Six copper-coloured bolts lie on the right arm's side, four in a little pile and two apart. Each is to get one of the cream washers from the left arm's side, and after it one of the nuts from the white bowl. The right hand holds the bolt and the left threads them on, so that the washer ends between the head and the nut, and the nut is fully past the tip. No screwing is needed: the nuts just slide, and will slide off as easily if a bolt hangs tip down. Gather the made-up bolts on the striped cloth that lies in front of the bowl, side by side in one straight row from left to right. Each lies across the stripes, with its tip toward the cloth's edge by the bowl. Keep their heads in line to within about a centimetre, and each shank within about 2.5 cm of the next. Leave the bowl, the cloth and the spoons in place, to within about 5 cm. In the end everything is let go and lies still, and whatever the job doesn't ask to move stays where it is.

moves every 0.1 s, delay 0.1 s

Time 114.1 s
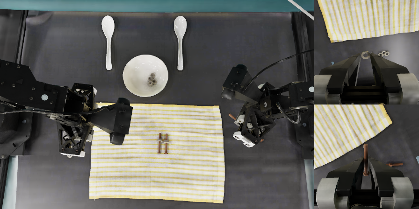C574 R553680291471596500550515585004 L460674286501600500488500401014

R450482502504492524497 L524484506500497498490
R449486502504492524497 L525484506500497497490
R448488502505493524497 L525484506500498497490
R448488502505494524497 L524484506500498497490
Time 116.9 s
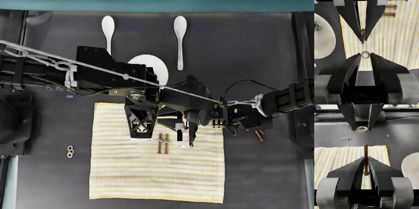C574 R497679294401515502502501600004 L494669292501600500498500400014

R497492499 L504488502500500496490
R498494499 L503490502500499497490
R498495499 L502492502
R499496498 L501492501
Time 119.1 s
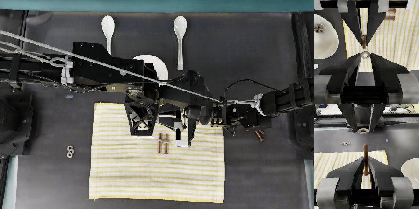C574 R496677294401512503503501600004 L496666293505600500499500400014

L503512502
L502513503
L500513502
L499512502
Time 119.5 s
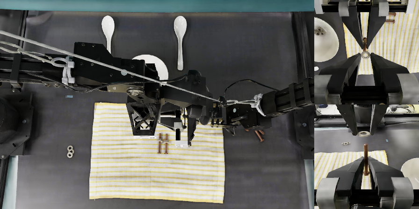C574 R496677294401512503503501600004 L497666293507600500499500400014

L498512502500500503490
L498511501500500503490
L498511501500500503490
L498512501500500503490
L498509501
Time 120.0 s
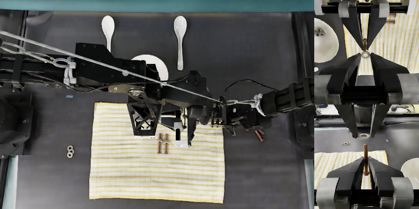C574 R496677294401512503503501600004 L497667293506600500499500400014

L499506501
L499503501
hold
hold
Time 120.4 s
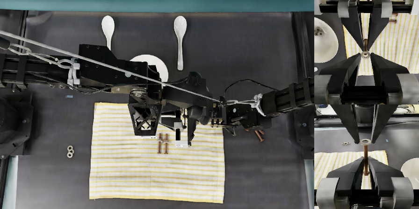C574 R496677294401512502503501600004 L497669294505600500499500400014

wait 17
L501502499
L502503499
L501505500500500502490
L501507500
L501507500
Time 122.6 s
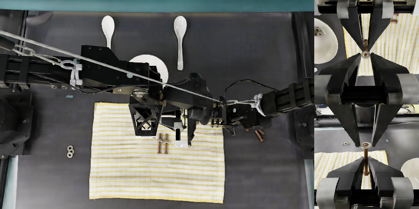C574 R496677294401512502503501600004 L497671294503600500499500400014

L501506500500500501490
L501504500
L501502499
hold
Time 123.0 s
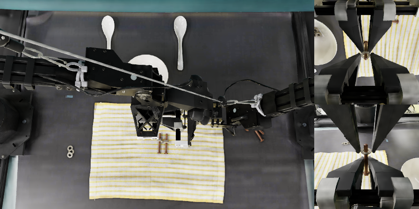C574 R496677294401512502503501600004 L497673294502600500499500400014

hold
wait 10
L500500501500499500514
L500500501500499500508
L500500500500500500506
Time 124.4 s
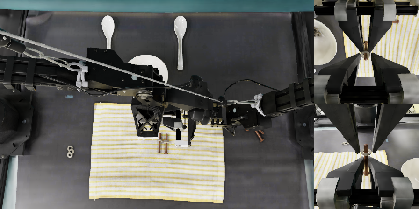C574 R496677294401512502503501600004 L497673294502600500499500400023

hold
hold
hold
L500486500
L499472500500500499500
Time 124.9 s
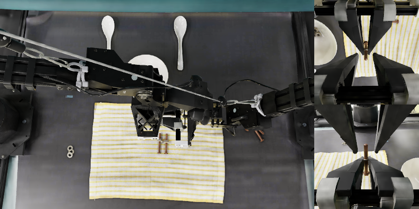C574 R496677294401512502503501600004 L497672294501600500499500400022

L500471510500494498500
L500474520500488498500
L500484529500481499500
L500493534500478500500
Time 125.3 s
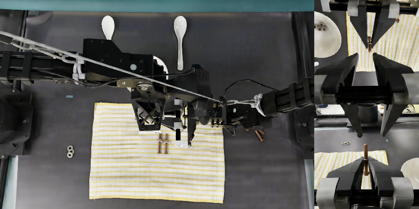C574 R496677294401512502503501600004 L497666297501600500508500400022

L501499534500477499500
L501503534500477500500
L501507532500477500500
L501510531499477500500
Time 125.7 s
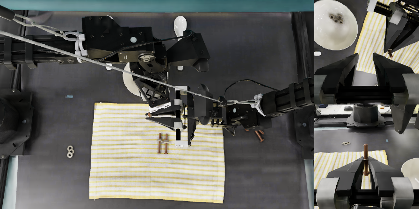C574 R496677294401512502503501600004 L498665308501600500536500407022

L501513531500477500500
L501516530500477500500
L501518527500477500500
L500521526500477500500
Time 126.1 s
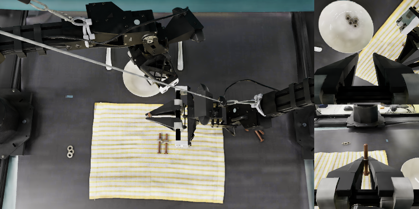C574 R496677294401512502503501600004 L499670319501600500561499421022

L499524523500477500500
L498528522500477501500
L497531517500477501500
L497532514499478501500
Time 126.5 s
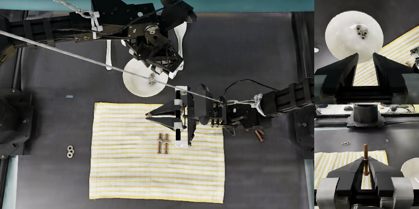C574 R496677294401512502503501600004 L500677327502600500581499442022

L496523510500486501500
L496521506500488502500
L496520504500487501500
L496521504500488501500
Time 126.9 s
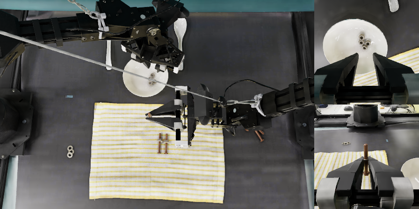C574 R496677294401512502503501600004 L500685330501600500591499459022

L495517504500490501500
L495515503499492502500
L496513502500494502500
L496513501500494502500
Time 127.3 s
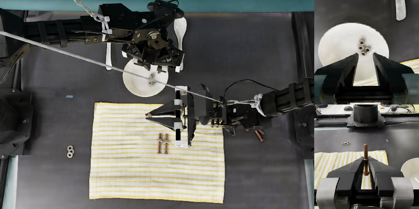C574 R496677294401512502503501600004 L501690331501600500596499470022

L495512501500494501500
L495512501500494501500
L495512502500495501500
L495510501500497502500
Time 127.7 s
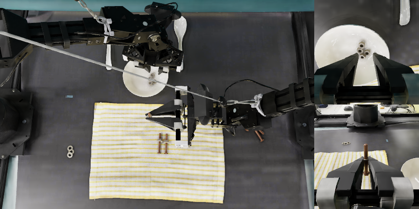C574 R496677294401512502503501600004 L501693331502600500597498477022

L494506501
L495504501
L495504501
L495504501
L495503501
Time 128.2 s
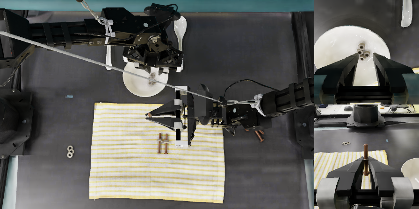C574 R496677294401512502503501600004 L501694331501600500598499479022

L496502501
L497501501
hold
hold
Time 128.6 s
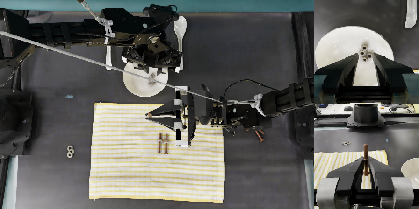C574 R496677294401512502503501600004 L500695331500600500598500479022

hold
L499504500
L499507502
L499510502500499500500
L500511502
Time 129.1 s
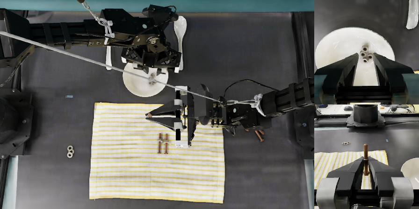C574 R496677294401512502503501600004 L499696331500600500598500480022

L499509501
L500508499
L500509499
L500508499
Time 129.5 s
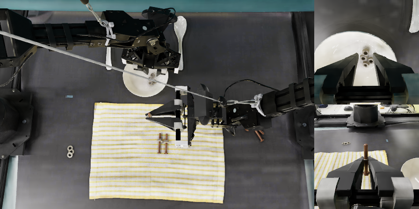C574 R496677294401512502503501600004 L499698332500600500598500480022

L499509499
L499509499
L499507499
L499505499
